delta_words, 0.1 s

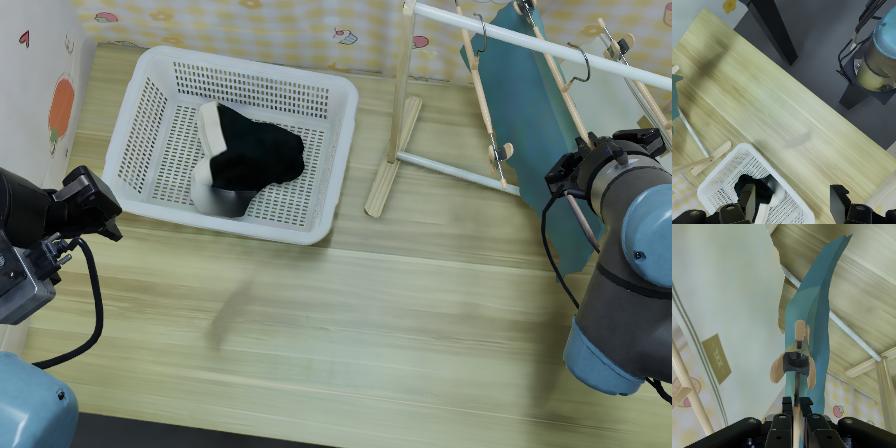R 294 903 371, 5 80 60, -90 30 -32, 9. L -229 722 196, 22 97 7, -82 22 -53, 64. Camera 1255, 0 96 29, 100 0 0

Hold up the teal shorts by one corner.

R right 0 tipaway 0 close 8 L right 10 up 6 near 21 tipnear 6 ccw 8 tipright 5 close 8
